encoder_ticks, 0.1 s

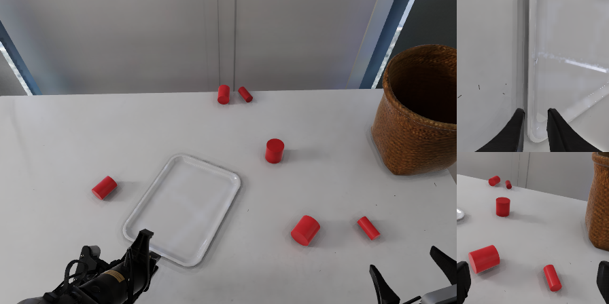R joints 17 1 0 -6 20 0, 180 -262 180, 94 19 -27, 23 -96 13, 100. L joints -29 85 -12 6 -21 -103, 245 173 53, 60 -29 -74, 66 -33 67, 21. Camera -13 28 730, 62 -1 -79, -2 -100 0
2236,2056,2053,1977,2272,2044,100,1722,3014,1914,2122,1814,878,21

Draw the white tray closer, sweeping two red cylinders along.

2236,2056,2053,1977,2272,2044,100,1717,3019,1909,2107,1809,882,20
